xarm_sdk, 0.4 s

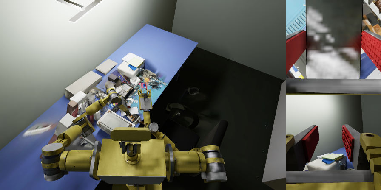R 597 -48 330, 96 10 26, 13 -98 -11, 34. L 511 71 58, 7 -34 -94, -98 -20 0, 71. Camera -185 -44 1312, 57 0 -82, 1 -100 1
right.set_servo_cartesian([597.2, -47.9, 330.1, -23.3, -73.7, -149.8])
right.set_gripper_position(351)
left.set_servo_cartesian([511.4, 70.9, 58.2, 179.8, -20.2, -78.3])
left.set_gripper_position(723)

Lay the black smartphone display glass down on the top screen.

right.set_servo_cartesian([597.2, -48.0, 330.0, -23.3, -73.7, -149.8])
right.set_gripper_position(368)
left.set_servo_cartesian([511.5, 71.0, 50.6, 179.8, -20.4, -78.3])
left.set_gripper_position(615)
